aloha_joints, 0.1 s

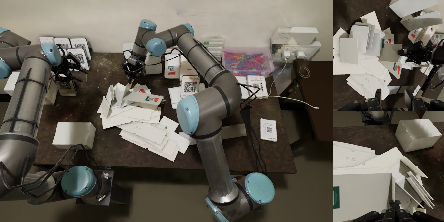R joints 118 -45 53 -85 -60 43, 521 221 173, -41 36 -84, 36 91 22, 2. L joints 101 -96 101 -87 -133 163, 421 391 347, 2 -69 -72, 51 -61 60, 41. Camera -107 -8 1055, 46 3 -89, 4 -100 -1
[1.764, -1.668, 1.762, -1.517, -2.323, 2.846, 0.47, 2.062, -0.787, 0.921, -1.476, -1.039, 0.743, 0.02]

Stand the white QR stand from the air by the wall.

[1.764, -1.668, 1.762, -1.517, -2.323, 2.846, 0.47, 2.039, -0.827, 0.968, -1.492, -0.999, 1.010, 0.00]
